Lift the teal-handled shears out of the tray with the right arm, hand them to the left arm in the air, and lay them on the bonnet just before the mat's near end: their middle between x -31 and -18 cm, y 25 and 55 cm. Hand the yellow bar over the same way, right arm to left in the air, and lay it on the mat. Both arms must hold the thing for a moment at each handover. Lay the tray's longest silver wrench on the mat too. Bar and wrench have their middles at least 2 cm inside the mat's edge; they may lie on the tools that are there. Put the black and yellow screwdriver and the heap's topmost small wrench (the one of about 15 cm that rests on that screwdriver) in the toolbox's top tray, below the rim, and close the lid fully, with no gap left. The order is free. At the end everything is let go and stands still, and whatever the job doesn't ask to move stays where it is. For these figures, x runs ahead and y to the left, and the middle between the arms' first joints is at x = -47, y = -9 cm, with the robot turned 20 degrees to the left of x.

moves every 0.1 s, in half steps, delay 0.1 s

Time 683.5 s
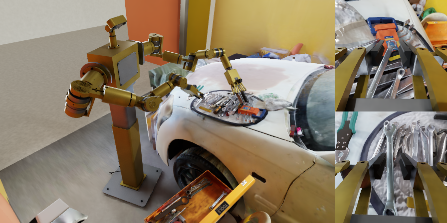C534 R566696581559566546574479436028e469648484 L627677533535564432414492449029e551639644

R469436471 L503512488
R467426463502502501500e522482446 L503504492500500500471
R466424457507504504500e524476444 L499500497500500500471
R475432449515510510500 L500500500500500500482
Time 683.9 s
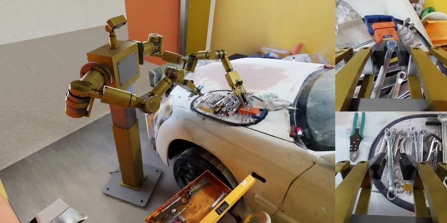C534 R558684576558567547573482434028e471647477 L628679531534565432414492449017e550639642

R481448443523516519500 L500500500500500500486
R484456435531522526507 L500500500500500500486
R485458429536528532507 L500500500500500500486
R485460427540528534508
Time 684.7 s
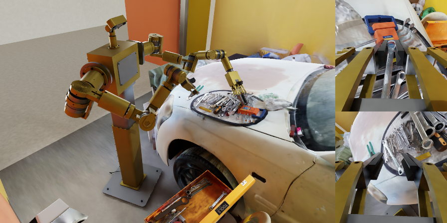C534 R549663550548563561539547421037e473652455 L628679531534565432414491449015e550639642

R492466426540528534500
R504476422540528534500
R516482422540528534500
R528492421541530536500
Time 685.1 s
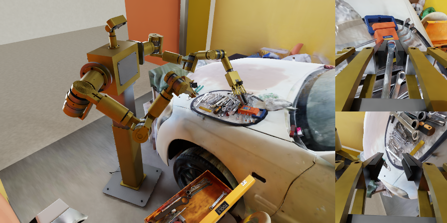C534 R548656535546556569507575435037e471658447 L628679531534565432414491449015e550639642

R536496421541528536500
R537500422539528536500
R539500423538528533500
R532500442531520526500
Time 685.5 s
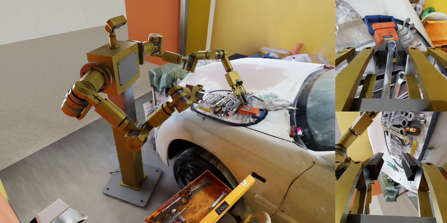C534 R555655519548547574473588462037e468663442 L628679531534565432414491449015e550639642

R525504457522516521500
R525508487514510511500
R526516514507504504500
R521516527
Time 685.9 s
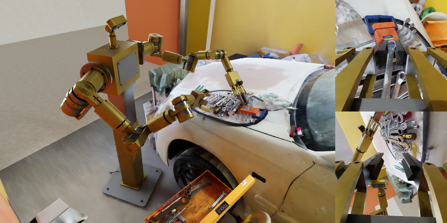C534 R561656512550542576458588479037e466665441 L628679531534565432414491449015e550639642

R515512528
R507506516
R500500504
hold
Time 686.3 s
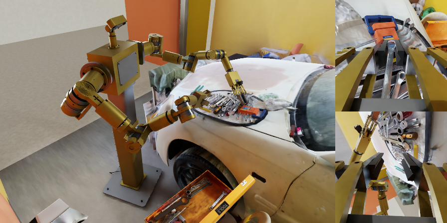C534 R564659517550542576457588480037e467665444 L628679531534565432414491449015e550639642

hold
L496488502
L494474506
L490452508497500501490
L486436510496498502490
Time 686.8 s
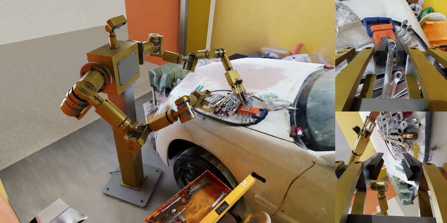C534 R564659517550542576457588479037e467665444 L626675531533565431414491450015e551638642

L484446507490492508490
L481464500484488514490
L474482493474480522490
L469496490467474529490
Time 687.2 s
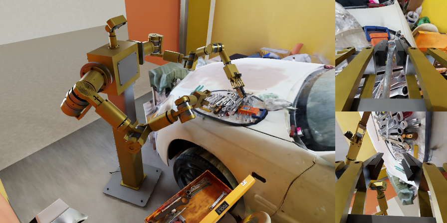C534 R564659517550542576457588479037e467665444 L622665531533560428420478445015e551638646

L461506490464472534490
L460506489462470538490
L458508488462470538490
L458506488462470538490
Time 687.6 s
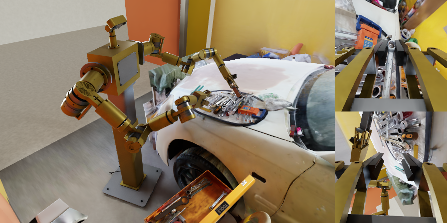C534 R564659517550542576458588479037e467665444 L615663528537548421444443440015e548652653

L457510485462470538490
L454512483462472535490
L453516485460472537490
L453520485461470539490
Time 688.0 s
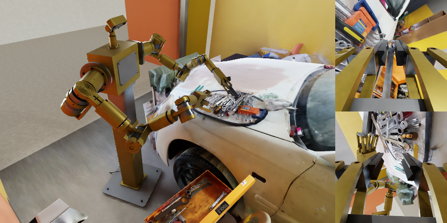C534 R564659517550542576458588479037e467665444 L609663527545535418478416451015e539669653

L455524486461470539490
L453526485460472537490
L453532485461470539490
L453532485460470541490
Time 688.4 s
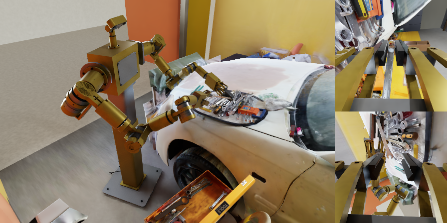C534 R564659517550542576458588479037e467665444 L602666525557525422512403478015e521686644

L451528484458472540490
L451530484458472540490
L456530484465474537490
L460526484470476533490e423504465
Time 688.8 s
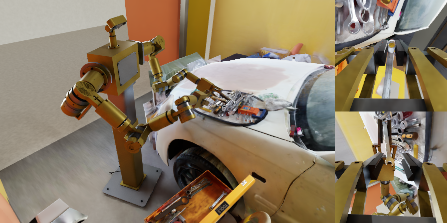C534 R564659517550542576458588479037e467665444 L595670524568520429539409513015e496694631

L471516486479484522490e469502492
L483512494489492510490
L494506498494496506490
L497504498e503500502
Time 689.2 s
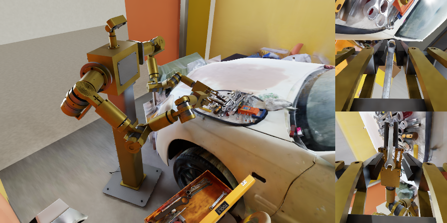C534 R564659517550542576458588479037e467665444 L590672522573520434549418530015e486695627

Le508502505
hold
hold
hold
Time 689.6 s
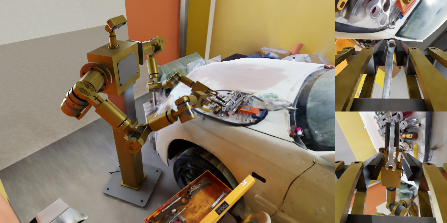C534 R564659517550542576458588479037e467665445 L590673522573520434550419531015e486695627

R510504506502496501500
R519508512502494504500
R525510520503492507500
R531510526503490507500
R522508526502494504500
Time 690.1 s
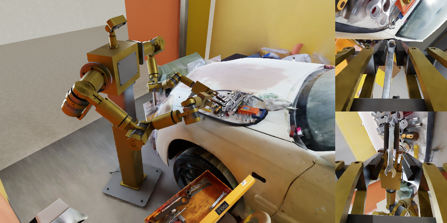C534 R568661519545542579456587478037e469661446 L590673522573520434550419531015e486695627

R514502523
R506502513500500500462
R500500504500500500462
R500500500500500500475
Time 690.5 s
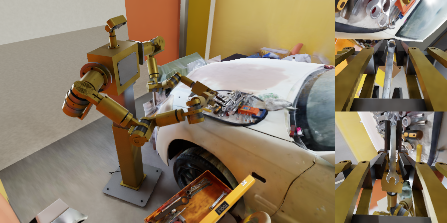C534 R570662523543542580456587478018e471657448 L590673522573520434550419531015e486695627

R500502500500500500490
R500500500500500500490
R500500500500500500490
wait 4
L500500500500500500526
L500500500500500500526
L500500500500500500522
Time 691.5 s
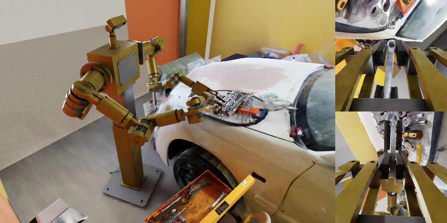C534 R570662523543542580456587478010e471657448 L590673522573520434550419531026e486695627

L500500500500500500505
hold
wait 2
L489498510
L478494519
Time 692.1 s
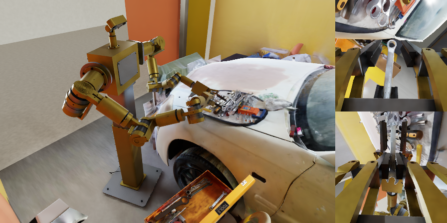C534 R570662523543542580456587478010e471657448 L590672522573520434550419531039e486695627

L463490536503500499500e503514533
L452486550504500500500e508516543
R495494490 L478486550515504502500
R488488478 L503486540523506505500
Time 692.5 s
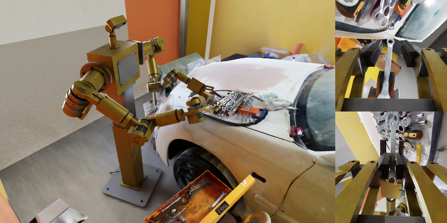C534 R570662523543542580456587478010e471657448 L582671530572524435551419527039e489696631

R478482453497498498490 L545464538535506505493
R469480433495498497490 L570462539547508508493e685392461
R468504416485492490490 L589442542552510507493e698352464
R468530409473486483490 L605440552559510504500
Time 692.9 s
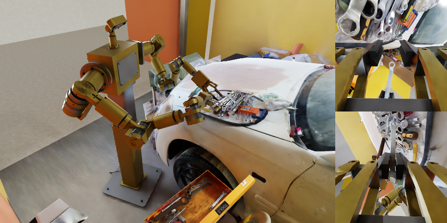C534 R565659513542544580459587474010e470657441 L590671538564549441559419497032e512682625

R466550396464480478490 L600454532554508508500
R463558387459476474490 L595472515551508509500
R462562379457476475490 L580496501544506509500
R462564379457476475490 L568506493535504505500
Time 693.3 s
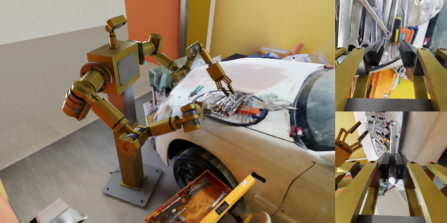C534 R557670492538557573481582446010e467656428 L608668544556574462563433461031e535651618

R463564382458476473490 L550522489521502504500e510426485
R462568384459478474490 L539530487509500501500e504460493
R463576387460478477490 L533530492
R464582388460478477490 L520530494
